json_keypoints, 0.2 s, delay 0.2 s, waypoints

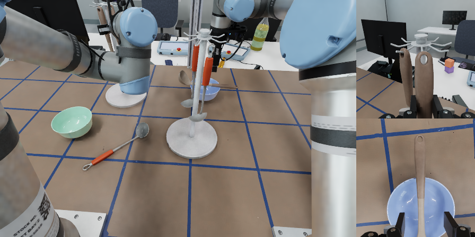R 716 -91 180, 0 -3 -100, -100 9 0, 52. L 622 288 367, 82 50 -29, 52 -86 0, 21. Camera -35 30 598, 70 4 -71, 7 -100 2
{"right": {"points": [716.6, -87.6, 299.7, 752.0, -94.2, 179.8, 680.6, -88.0, 179.8]}, "left": {"points": [523.6, 229.0, 402.1, 632.5, 270.8, 367.0, 611.1, 306.1, 367.1]}}

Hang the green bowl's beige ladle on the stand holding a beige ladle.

{"right": {"points": [716.6, -87.5, 299.1, 751.1, -94.2, 179.0, 680.7, -87.8, 179.2]}, "left": {"points": [540.9, 235.4, 407.2, 642.5, 286.1, 367.1, 631.7, 303.6, 367.1]}}
